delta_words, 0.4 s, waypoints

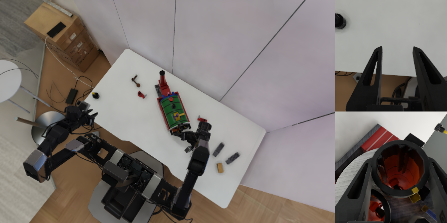R 63 1241 189, -78 57 25, -62 -76 -21, 54. L -416 1055 280, 31 74 59, 88 1 -47, 34. Camera 1323, 0 97 26, 100 0 0

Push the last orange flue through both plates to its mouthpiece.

R left 1 away 2 tipaway 0 close 41 L down 1 tipaway 0 open 1
